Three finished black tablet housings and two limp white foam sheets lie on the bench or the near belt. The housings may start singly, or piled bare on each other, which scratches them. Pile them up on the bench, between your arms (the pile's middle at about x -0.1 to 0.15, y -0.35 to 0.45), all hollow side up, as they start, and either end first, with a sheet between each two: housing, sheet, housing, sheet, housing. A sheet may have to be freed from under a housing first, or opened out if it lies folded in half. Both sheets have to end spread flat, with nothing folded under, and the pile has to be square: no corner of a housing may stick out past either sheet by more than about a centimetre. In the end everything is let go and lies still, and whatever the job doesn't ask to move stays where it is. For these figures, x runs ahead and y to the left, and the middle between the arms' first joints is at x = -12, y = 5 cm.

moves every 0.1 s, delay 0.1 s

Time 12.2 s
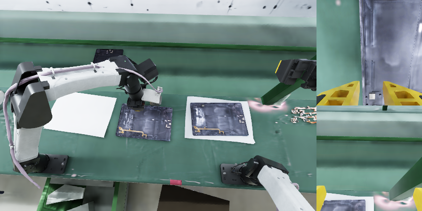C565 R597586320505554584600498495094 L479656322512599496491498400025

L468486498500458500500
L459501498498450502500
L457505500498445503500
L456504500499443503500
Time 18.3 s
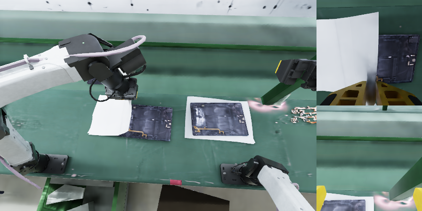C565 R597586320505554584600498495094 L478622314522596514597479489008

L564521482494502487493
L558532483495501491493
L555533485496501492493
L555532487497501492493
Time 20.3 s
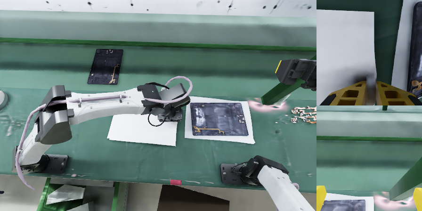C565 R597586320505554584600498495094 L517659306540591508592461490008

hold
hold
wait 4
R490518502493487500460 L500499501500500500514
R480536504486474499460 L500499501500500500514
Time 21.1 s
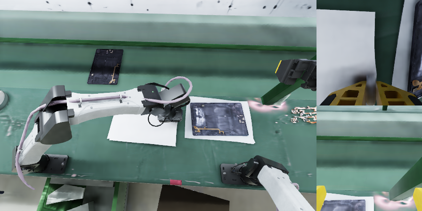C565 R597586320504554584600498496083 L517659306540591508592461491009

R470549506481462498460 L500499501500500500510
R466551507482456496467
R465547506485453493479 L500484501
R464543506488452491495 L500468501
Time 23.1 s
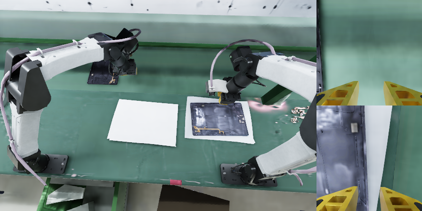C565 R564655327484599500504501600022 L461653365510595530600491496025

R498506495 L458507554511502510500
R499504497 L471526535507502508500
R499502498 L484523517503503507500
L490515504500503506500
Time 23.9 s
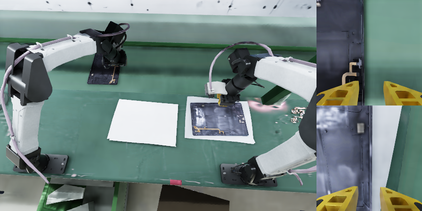C565 R564656325485599498502502600022 L449658382504592540600498494025

L495502503
L496502502
L498500502
L499497503
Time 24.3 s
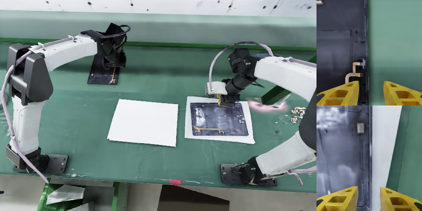C565 R564656325484599498502502600022 L448659382502592539600501493025

L500496503
L500496503
L501496503
L500497503
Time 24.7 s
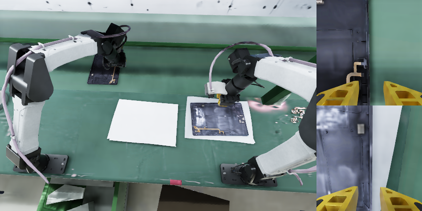C565 R563656325484599498502502600022 L447659382501592539600502493025

L500498502
hold
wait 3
R500506500
R500512499501500499500
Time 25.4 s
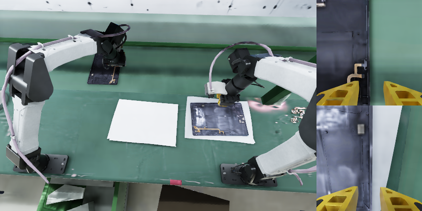C565 R563657326484599499502502600022 L447659382501592540600501494025

R501515498
R501516497
R502516498
R502516498
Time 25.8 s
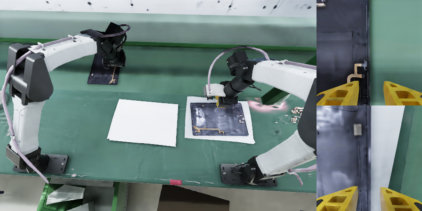C565 R563661326484599500502500600022 L447659382501592540600501494025

R502511498
R502506498
R502503499
R501502500
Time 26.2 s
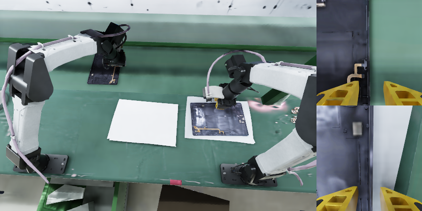C565 R563664325484599499502501600022 L447659382501592540600501494025

R501502499
R502502500
R502501499
R501501499
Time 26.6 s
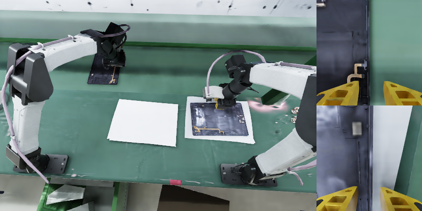C565 R563664325484599499502501600022 L447659382501592540600501494025

R501501500
hold
hold
hold
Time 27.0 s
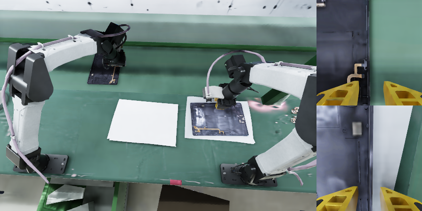C565 R563664325484599499502501600022 L447659382501592540600501494025

hold
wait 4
R501501500499501500478
R500500500499501500478
R501499502500501500493
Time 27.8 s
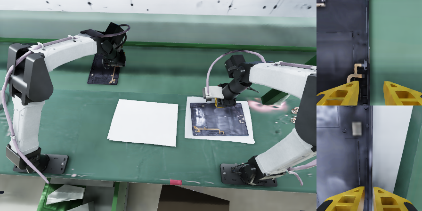C565 R563664325485599499502501600004 L447658382501592540600501494025

R500499500
hold
hold
R500483500
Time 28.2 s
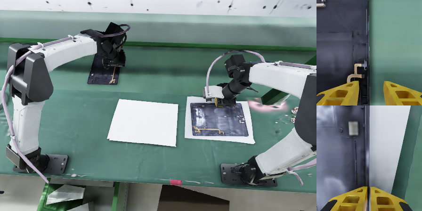C565 R563664326485599499502501600001 L447658382501592540600501494025

R500466500
R495453503
R486442514508500502499
R460451516510501503499
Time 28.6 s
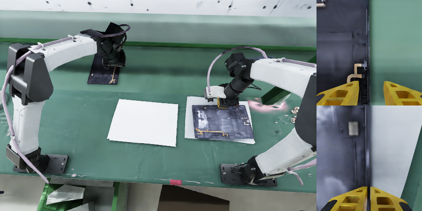C565 R564659322488599491502510599001 L447658382501592540600501494025

R439465512510502504499
R425479505506504504499
R424484504504507504499
R424488506503509504499
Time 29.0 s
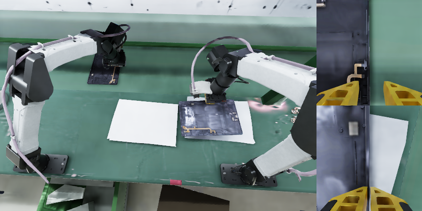C565 R542651323488599496499504600001 L447658382501592540600501494025

R424490505503509504499
R423490505503509504499
R422489506503509505499
R422489506503509505499
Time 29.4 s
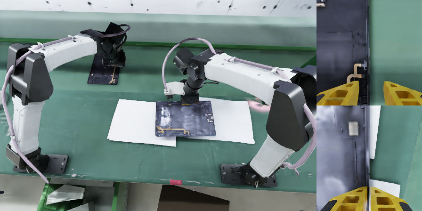C565 R520652323489599497502503600001 L447658382501592540600501494025

R423488504502509504499
R423489502502508504499
R422490501502508504499
R446502502501507505499
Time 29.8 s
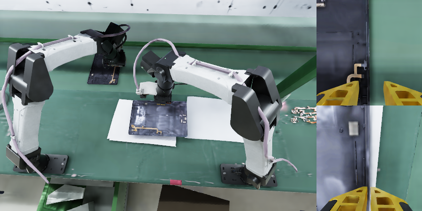C565 R495653324489599499506502600001 L447658382501592540600501494025

R469513503501506505499
R489514504501504504499
R494510505501503504499
R499504503499502502499
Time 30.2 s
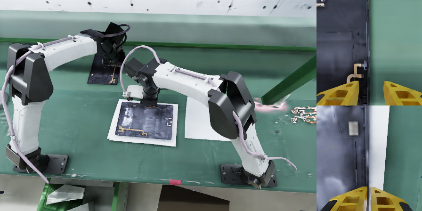C565 R484659324488599501510500599001 L447658382501592540600501494025

R499499502
R499495502500501503499
R498494503500501503499
R499494503500501503499
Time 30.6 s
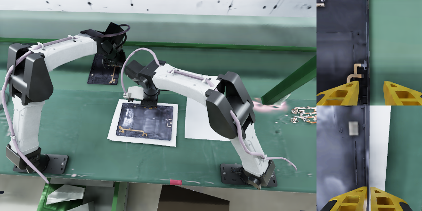C565 R485661324488599500511501599001 L447658382501592540600501494025

R498493503500501503499
R498494502500500503499
R497494501500500503499
R497494500
R499494500
R499494500
R499494500
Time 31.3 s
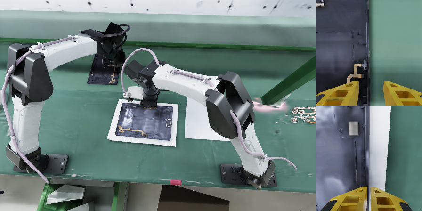C565 R484661324487599500511501599001 L447658382501592540600501494025

R499494501
R500494501
R500494502
R500494502
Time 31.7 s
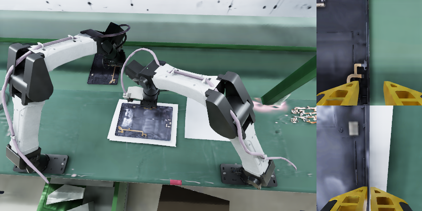C565 R484661323487599499511502599001 L447658382502592540600501494025

R499494501
R499495501
R499498500
hold
hold
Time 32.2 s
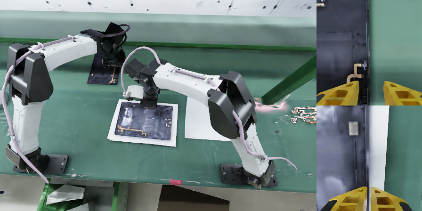C565 R484660324486599500511501599001 L447658382502592540600501494025

hold
R502506498
R505512496
R506510495
R504505497
R503502498500500499520
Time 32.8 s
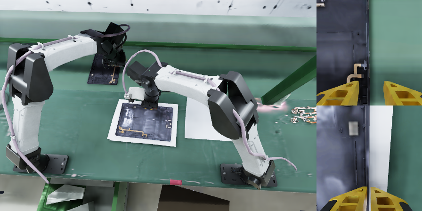C565 R485662323485599500511501599001 L447658382502592540600501494025

R502502499500500499520
R502502499500500499513
R502505501
R502505501
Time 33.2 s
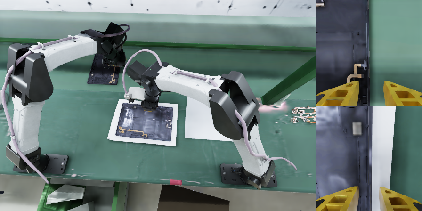C565 R485661323484599500511502599020 L447658382502592540600501494025

R502505500
R502489500
R502473500
R509466501500509498506
R511462505503517501506
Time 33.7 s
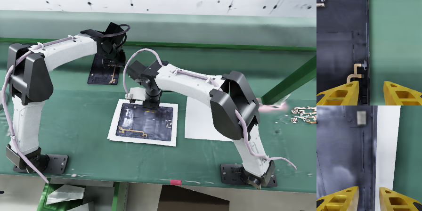C565 R487658321488599498512503599023 L447658382502592540600501494025

R524470504503531500500
R539481501501543497500
R549494499498550495500
R549501500497554495500
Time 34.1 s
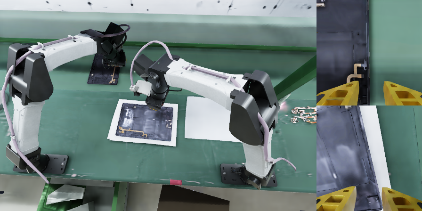C565 R497651321490599503545502589026 L447658382502592540600501494025

R548501500497555495500
R547499499497556496500
R547497499497556497500
R547497498497556498500
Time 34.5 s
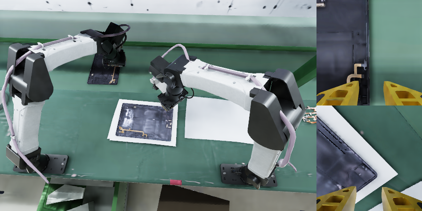C565 R512652320497600501581502559026 L447658382502592540600501494025

R545500498497556498500
R543503497496555498500
R532516498497541499500
R521527498499528500500
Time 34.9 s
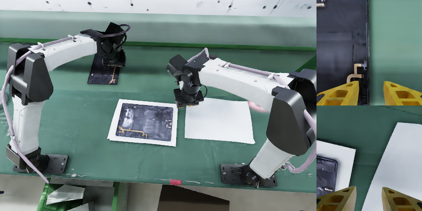C565 R528653319499600499600501509026 L447658382502592540600501494025

R510522497499515500500
R506511495498508499500
R502503500499504500500
R501502500
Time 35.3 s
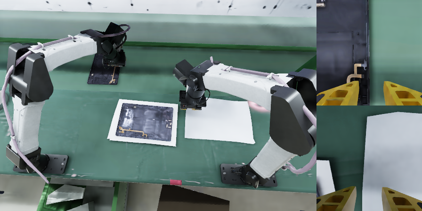C565 R532659318499600498600501492026 L447658382502592540600501494025

R501502500
R501502500
hold
hold
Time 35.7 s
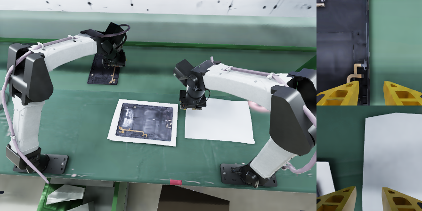C565 R532659318499600499600501491026 L447659382502592540600501494025

hold
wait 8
R499508499499501499500
R498515498
R498520497499503498500
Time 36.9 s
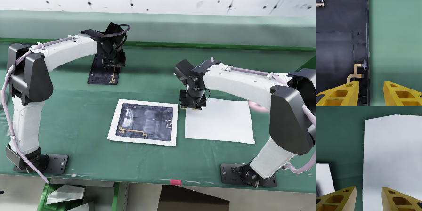C565 R532659319499600499599501490026 L447658382502592540600501494025

R499521495498503498500
R499514496499502498500
R499507497
R499503498
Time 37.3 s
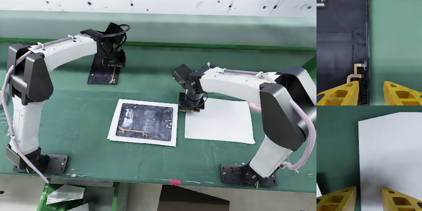C565 R532665318499600498599500486026 L447658382502592540600501494025

R499502497
R499502497
R499502498
R499502498
R499502498
R499502498
R499502498
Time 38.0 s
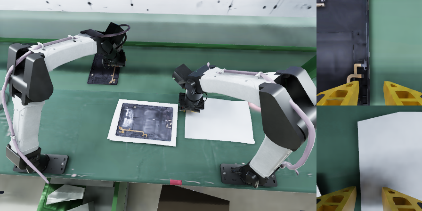C565 R532665318500600498599500486026 L447659382502592540600501494025

R499501498
R499501498
R499501498
hold
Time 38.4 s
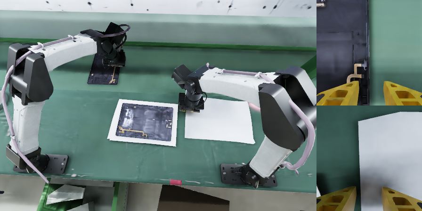C565 R532665318501600499599499486026 L447659382502592540600501494025

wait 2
R500501499499500501474
R500501499499500501474
R500502499499500501489
R503502499499501500493
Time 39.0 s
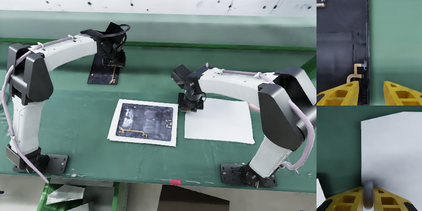C565 R531665318500600499599500487008 L447659382502592540600501494025

R503501499499501500493
R503501499499500500493
R502501499
R502501499
R503501499
R502501499
R502501499
R502501499
R502501499
R502501499
R498483498
R494466497
R478449493
R457436499506500504493
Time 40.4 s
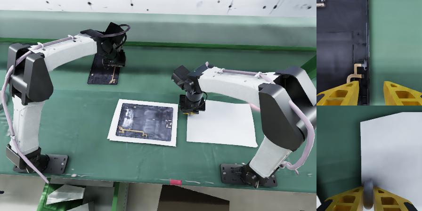C565 R533663314505600491599494487008 L447659382502592540600501494025

R444431498509500507493
R442432494509501507493
R442435495508502510493
R440440499508503514493
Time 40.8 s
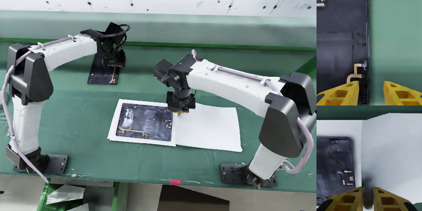C565 R517645309503600493600496491008 L447659382502592540600501494025

R438445505507504521493
R438447508506504527493
R436452510505503531493
R432457510505502533493
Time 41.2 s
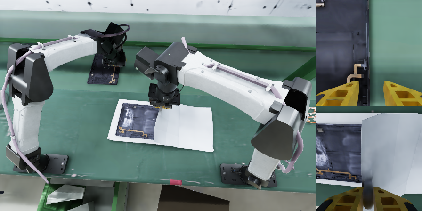C565 R498632310483599498598516489008 L447659382502592540600501494025

R435477507504501524493
R439494504502501515493
R444511504501501510493
R448517506502501508493
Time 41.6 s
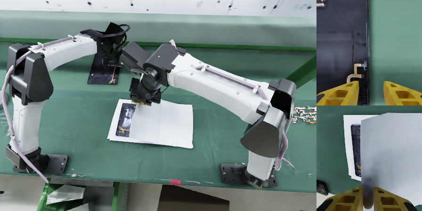C565 R478631312462593501592538489008 L447659382502592540600501494025

R451517508503502508493
R450514510504502509493
R451515510504502509493
R453517510504501508493
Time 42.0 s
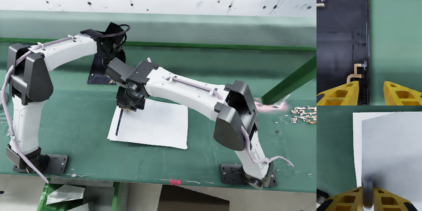C565 R461647313458591500590541488008 L447659382502592540600501494025

R462514508504501508493
R470510508504501508493
R477505507504501507493
R481507507504501506493
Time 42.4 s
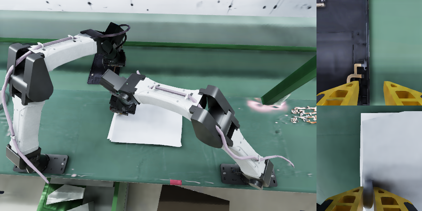C565 R452659315455589501589545488008 L447659382502592540600501494025

R486501505504501505493
R491495503503501503493
R494491502502501502493
R494490502503500502493
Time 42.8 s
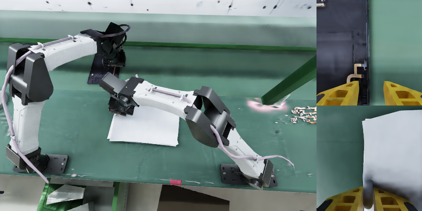C565 R450661315453588502587547488008 L447659382502592540600501494025

R494490502503500502493
R494490502503500502493
R494491502503500502493
R494491502502500502493
R494491502502500503493
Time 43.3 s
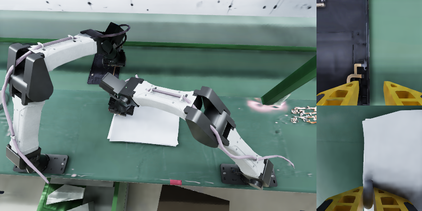C565 R450661315453588503588547489008 L447659382502592540600501494025

R495491502502500503493
R496492502
R499494502
R499494502
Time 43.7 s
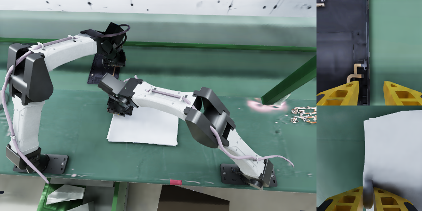C565 R449661315452588503587548489008 L447659382502592540600501494025

R499494502
R500494502
R500494502
R500495502
R500495502
R500495502
R500495502
R500495501
R500495501
R500496501
R500495501
R500496501
R500496501
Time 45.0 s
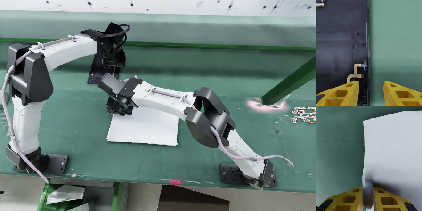C565 R449660315451587504587549489008 L447659382502592540600501494025

R500498501
hold
hold
hold
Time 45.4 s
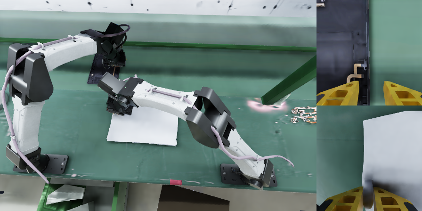C565 R449659315451587504586549490008 L447659382502592540600501494025

hold
hold
hold
hold
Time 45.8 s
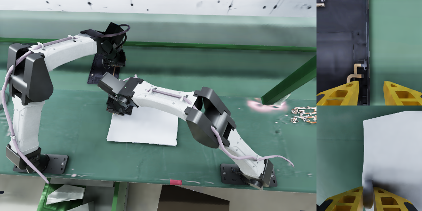C565 R449659315451587504586549490008 L447659382502592540600501494025

hold
hold
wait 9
L496505499501500499500
L491510498
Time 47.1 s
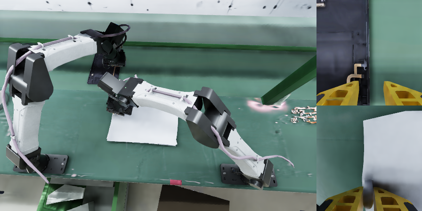C565 R449659315451587504586549490008 L448659383502592540600501494025

L491512497
L494505500
L500500503502501498500
L501504502
